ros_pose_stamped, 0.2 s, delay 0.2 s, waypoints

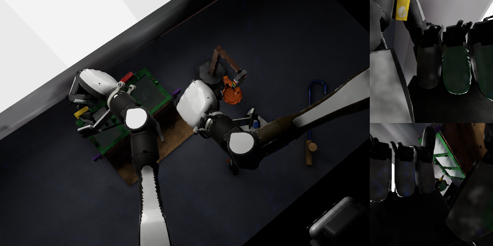R 448 -43 147, 0 0 -100, -100 -2 0, 69, tips 26 121 72, 30 27 78, 19 75 5, 35 73 -7, 50 72 -24. L 654 200 114, 10 27 -96, 98 -17 6, 10, tips 39 -96 64, 37 -60 66, 19 -76 8, 34 -74 -5, 46 -74 -24. Camera 274 178 1218, 17 -14 -97, -62 -78 0
right_pose: {position: {x: 0.4477, y: -0.0433, z: 0.1469}, orientation: {x: 0.714, y: -0.700, z: 0.000, w: 0.002}}
right_gripper: {position: 0.0694}
right_thumb: {thumb_x: 0.0264, thumb_y: 0.1212, thumb_z: 0.0717}
right_index: {index_x: 0.0301, index_y: 0.0274, index_z: 0.0781}
right_middle: {middle_x: 0.0193, middle_y: 0.0754, middle_z: 0.0050}
right_ring: {ring_x: 0.0353, ring_y: 0.0730, ring_z: -0.0072}
right_little: {little_x: 0.0497, little_y: 0.0721, little_z: -0.0241}
left_pose: {position: {x: 0.6537, y: 0.1997, z: 0.1138}, orientation: {x: -0.755, y: -0.640, z: -0.128, w: 0.070}}
left_gripper: {position: 0.0103}
left_thumb: {thumb_x: 0.0388, thumb_y: -0.0963, thumb_z: 0.0644}
left_index: {index_x: 0.0366, index_y: -0.0597, index_z: 0.0662}
left_middle: {middle_x: 0.0192, middle_y: -0.0759, middle_z: 0.0081}
left_ring: {ring_x: 0.0340, ring_y: -0.0735, ring_z: -0.0054}
left_little: {little_x: 0.0458, little_y: -0.0737, little_z: -0.0241}

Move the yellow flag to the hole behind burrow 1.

right_pose: {position: {x: 0.4475, y: -0.0438, z: 0.1469}, orientation: {x: 0.715, y: -0.699, z: -0.002, w: -0.003}}
right_gripper: {position: 0.0750}
right_thumb: {thumb_x: 0.0265, thumb_y: 0.1206, thumb_z: 0.0717}
right_index: {index_x: 0.0302, index_y: 0.0280, index_z: 0.0780}
left_pose: {position: {x: 0.6543, y: 0.2005, z: 0.1064}, orientation: {x: -0.757, y: -0.637, z: -0.130, w: 0.071}}
left_gripper: {position: 0.0000}
left_thumb: {thumb_x: 0.0388, thumb_y: -0.0964, thumb_z: 0.0644}
left_index: {index_x: 0.0367, index_y: -0.0593, index_z: 0.0663}
